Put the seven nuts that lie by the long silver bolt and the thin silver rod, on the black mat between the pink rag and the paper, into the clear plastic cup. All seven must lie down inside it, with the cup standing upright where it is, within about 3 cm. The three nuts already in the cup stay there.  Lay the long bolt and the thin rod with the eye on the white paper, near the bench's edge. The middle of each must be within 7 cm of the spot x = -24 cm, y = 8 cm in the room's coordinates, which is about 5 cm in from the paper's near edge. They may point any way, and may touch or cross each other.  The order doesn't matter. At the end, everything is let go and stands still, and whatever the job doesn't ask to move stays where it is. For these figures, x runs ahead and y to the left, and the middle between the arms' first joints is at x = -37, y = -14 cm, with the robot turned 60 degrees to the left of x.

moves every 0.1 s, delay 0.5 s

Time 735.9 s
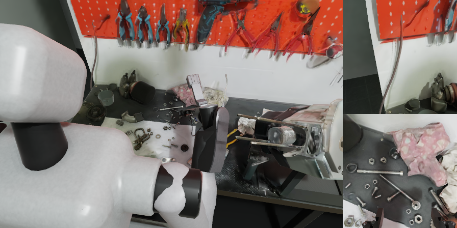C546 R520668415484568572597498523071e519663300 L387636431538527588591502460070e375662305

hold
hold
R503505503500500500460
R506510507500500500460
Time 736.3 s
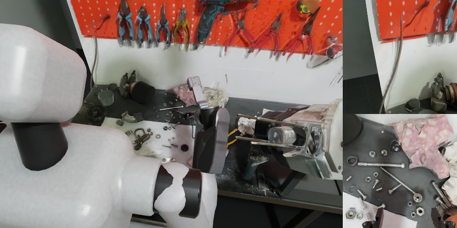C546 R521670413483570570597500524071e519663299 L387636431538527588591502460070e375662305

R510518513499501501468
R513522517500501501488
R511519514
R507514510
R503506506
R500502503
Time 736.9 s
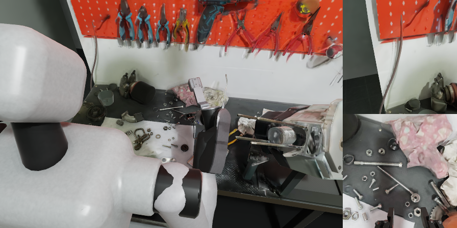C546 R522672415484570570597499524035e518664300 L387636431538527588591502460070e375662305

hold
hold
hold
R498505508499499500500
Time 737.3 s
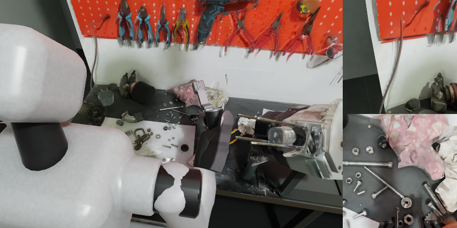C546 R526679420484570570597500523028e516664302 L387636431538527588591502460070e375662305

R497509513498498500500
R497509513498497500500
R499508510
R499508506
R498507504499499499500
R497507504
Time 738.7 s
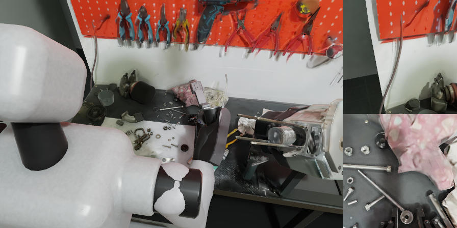C546 R525687426482572567596500526028e516663308 L387636431538527588591502460070e375662305

R500500500500500500482
R500500500500499500482
R500500500500500500482
Re497500502
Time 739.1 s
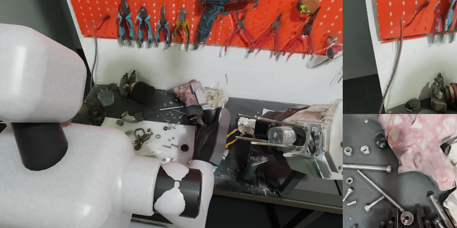C546 R525687427482572567596500526023e516663308 L387636431538527588591502460070e375662305

hold
hold
hold
hold
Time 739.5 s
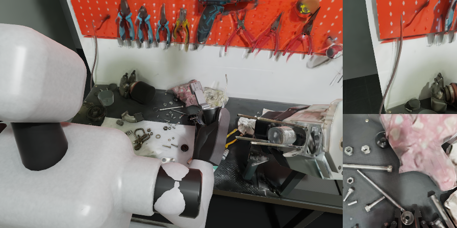C546 R524687427482572567596500527019e516663308 L387636431538527588591502460070e375662305

R500490499
R499481498
R487471488503495500490
R476467477505491501490
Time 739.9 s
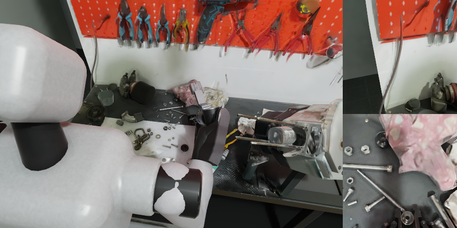C546 R525687427482572567596500526019e515663308 L387636431538527588591502460070e375662305

R466482462504486501490
R461496453503482500490
R459505447501479500490
R459505446500479500490e520493453
R461506447499480499490e526489456
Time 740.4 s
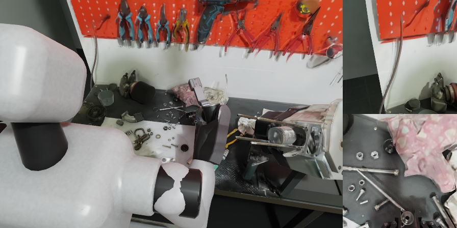C546 R521679423478570568595501530019e517663306 L387636431538527588591502460070e375662305

R461508446499479498490
R459509446498479498490
R458508446497479497490e527482472
R459507449497480497490e533479479
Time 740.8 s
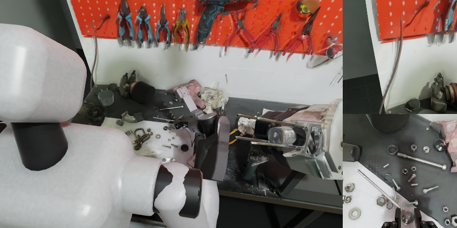C546 R505675406460567563584500554019e521663291 L387636431538527588591502460070e375662305

R464509452497481495490
R473507464497486497490
R481503475498490498490
R491502488499495499490e517490500
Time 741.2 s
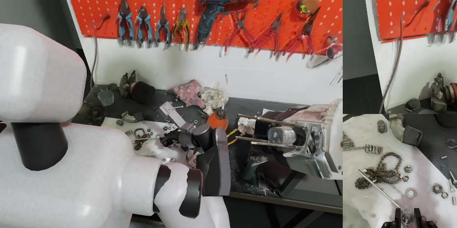C546 R489677385445568548566500575019e529659277 L387636431538527588591502460070e375662305

R496501495e514491500
R501502498
hold
hold
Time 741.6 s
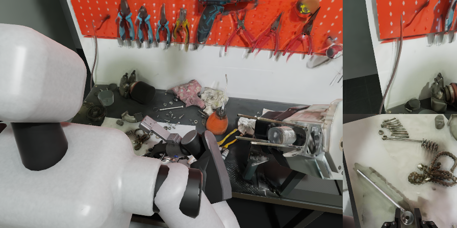C546 R477680369439572533548500588019e538653272 L387636431538527588591502460070e375662305

hold
R496507501
R493513503
R493516503
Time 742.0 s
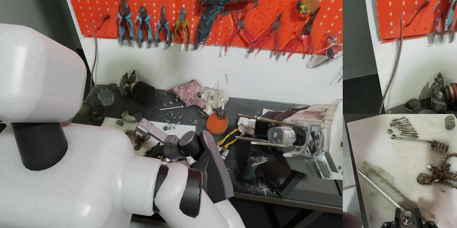C546 R475680367438572531545500589019e541651272 L387636431538527588591502460070e375662305

R495516502e505497500
R497511501e508495500
R500507498
R500502499
hold
R500501499500500500514
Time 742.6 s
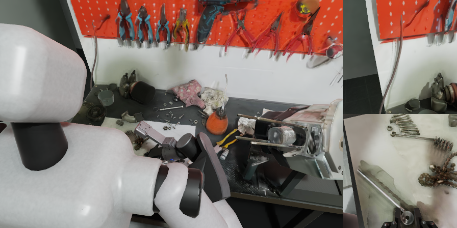C546 R473685368438572531545500589019e540652273 L387636431538527588591502460070e375662305

R500501499500500500507
R500500499500500500505
hold
hold
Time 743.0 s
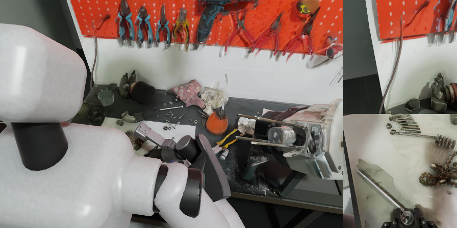C546 R473687368438572531545500589019e542651273 L387636431538527588591502460070e375662305

hold
hold
hold
hold
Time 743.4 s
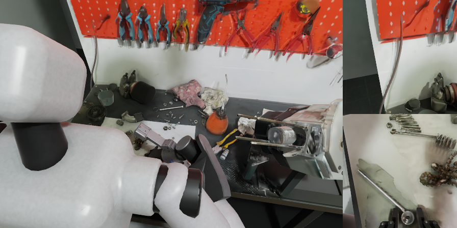C546 R473687368438572531545500589026e542650272 L387636431538527588591502460070e375662305

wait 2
R501492500501500501500
R502483499501500503500
R512473506502503505500
R522467514504507506500
R534479529504512504500e502499500
R540494539502516503500e498504506
R546503545501518501493
R544502546502519502493
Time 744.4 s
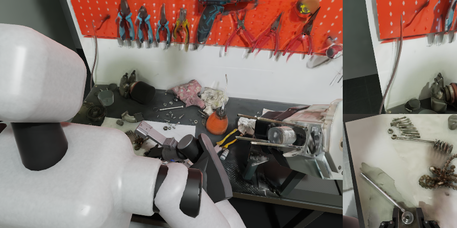C546 R474682368436570532545500589026e542650272 L387636431538527588591502460070e375662305

R543502546501519501495
R542503545500518501500
R543503546500518500500
R543504546499518499500
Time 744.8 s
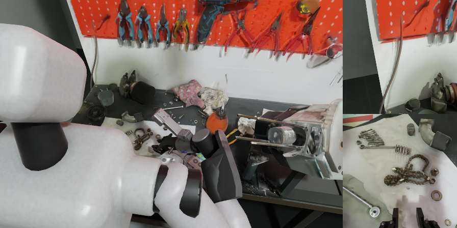C546 R487676380439565546560500580024e542650273 L387636431538527588591502460070e375662305

R539503542498516499500
R535502540498515500500
R524501530499511500500
R514500520500506500500
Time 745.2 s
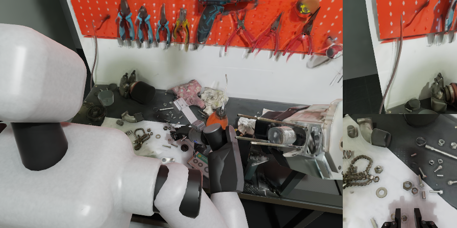C546 R505678398453564560579500561019e538655280 L387636431538527588591502460070e375662305

R505501509
R501501504
R499500501
R499500501
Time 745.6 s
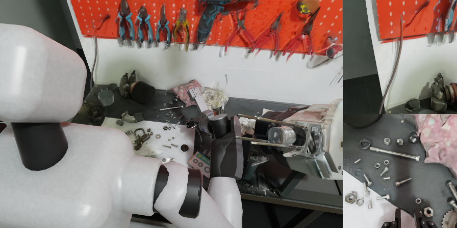C546 R521679414469567567591500542019e536657291 L387636431538527588591502460070e375662305

hold
hold
hold
hold
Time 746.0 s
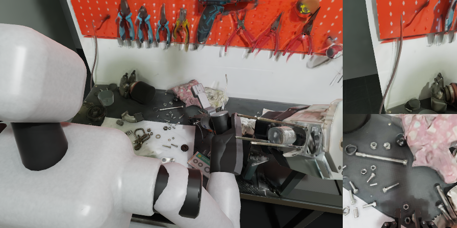C546 R523680417471567569592500539019e535658295 L387636431538527588591502460070e375662305

hold
R496506506499499500500
R495510510498498499500
R495509511
R497507508499499500500
R498508505
R499508503499499500500
R499507503
R499506503
R499506503
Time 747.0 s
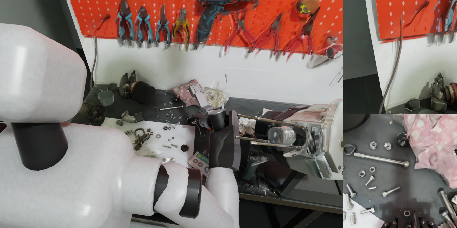C546 R522683421471569567591500540019e535658298 L387636431538527588591502460070e375662305

R499505501
R500504501
R500502500
hold
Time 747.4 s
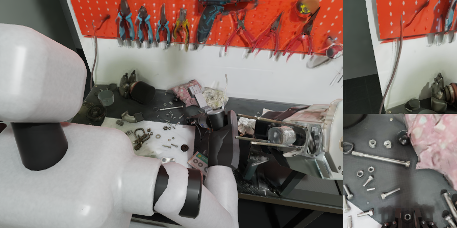C546 R521686422470569566591500541019e535658300 L387636431538527588591502460070e375662305

R500501500499500499482
R500501500499500499482
R500500500500500500491
R501500499500500500493
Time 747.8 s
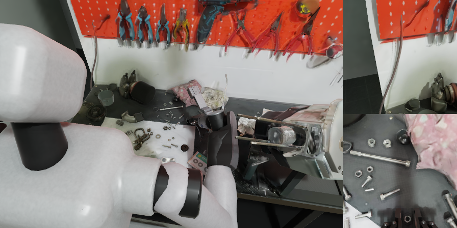C546 R521687423470569566591500541019e535658300 L387636431538527588591502460070e375662305

R501500499500500500493
R501500499500500500493
hold
hold
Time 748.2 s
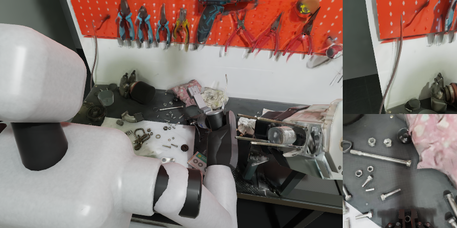C546 R520688423470570565591500542008e535658301 L387636431538527588591502460070e375662305

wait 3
R500491499
R501482498501500501493
R487471500503500501493
R474465500504499501493
R452474503503498501493
R441487506502497500493
R431493506501496501493
R433493506501497501493
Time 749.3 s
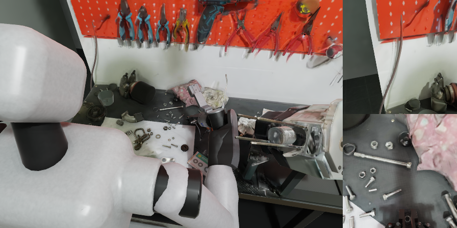C546 R520683422470569566591501541008e535658301 L387636431538527588591502460070e375662305

R432492507501497501493
R432492506501497501493
R432492508501496501493e458504516
R432493508501496502493
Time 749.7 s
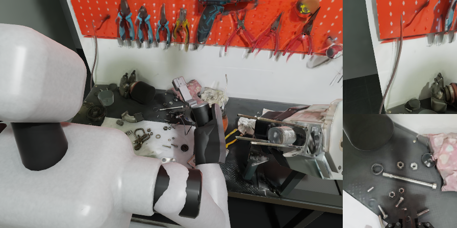C546 R503676422468567567590500543008e528660303 L387636431538527588591502460070e375662305

R431494512501497502493
R433496515501497501493
R434497520501496501493
R437497523501496501493
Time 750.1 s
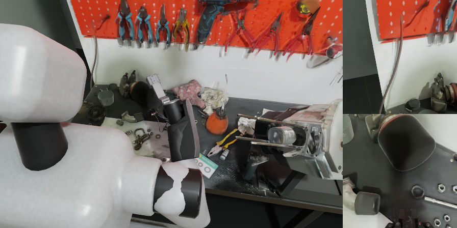C546 R478674424467567566589499546008e515662309 L387636431538527588591502460070e375662305

R443498525500497501493e485484534
R448498526500497500493
R467499522501498498493
R477498516
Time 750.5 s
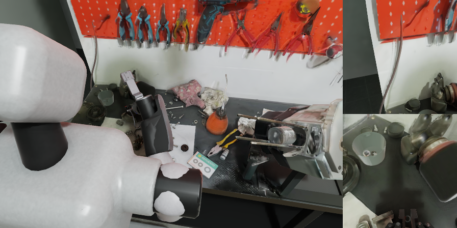C546 R452673429463565566587499549008e499662316 L387636431538527588591502460070e375662305

R489498508
R496498503
hold
hold
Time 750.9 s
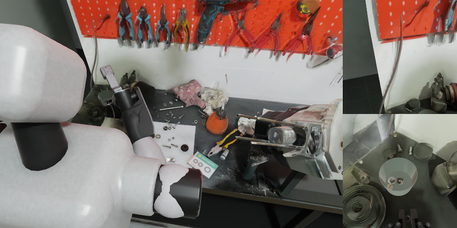C546 R431673438459565564585501552008e492656327 L387636431538527588591502460070e375662305

hold
hold
hold
hold
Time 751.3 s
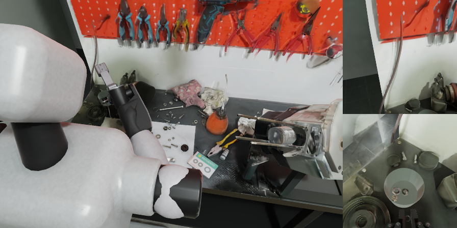C546 R427672441460565565585500553008e493653332 L387636431538527588591502460070e375662305

hold
R497500505500499500493
R493501511500498500493
R487500521501497500493
R483500528501497500493
R483503531501497499493
R484506532501498498493
R491511523
R499514516501500497493
R500512506
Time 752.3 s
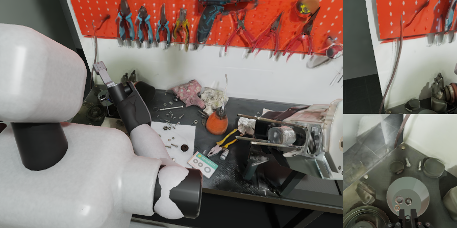C546 R422673446457564563583501556008e493649338 L387636431538527588591502460070e375662305

R502506503
R501501501501500499514
R501500500500500500506
hold
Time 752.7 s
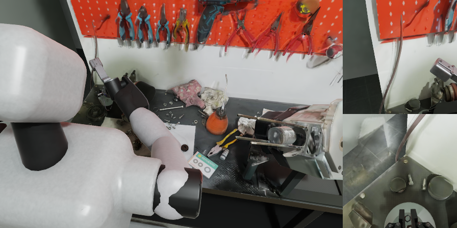C546 R415677455455564562582501558008e494638350 L387636431538527588591502460070e375662305

hold
hold
hold
hold
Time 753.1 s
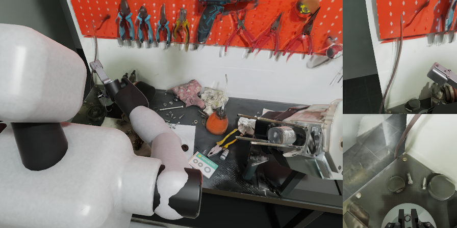C546 R416679456456565562582500558013e494635351 L387636431538527588591502460070e375662305

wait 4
R502493497
R503485495
R513481481501504500500
R523482468501507500500
R532491458500509501500e529534468
R539497456500510501500e529532464
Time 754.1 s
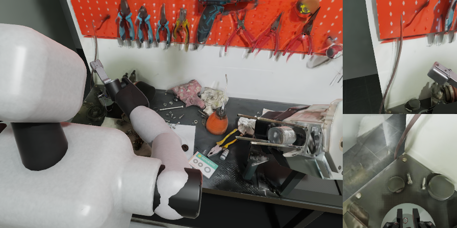C546 R416678456456565562582500558014e495636351 L387636431538527588591502460070e375662305

R547502459500508500510
R549504462499507501510
R555505470499508500507
R556505475499508500500
